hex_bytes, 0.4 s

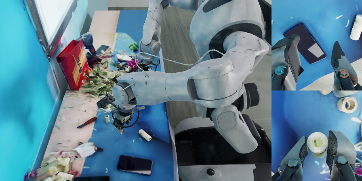R 9 863 989, -25 92 -31, -79 -1 62, 26. L -62 775 626, -13 99 11, 66 0 75, 40. Camera 942, -1 67 74, 100 1 0

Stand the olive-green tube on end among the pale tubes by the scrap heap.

8A18267F169CA8BA4FDE4800800800800800800A8D
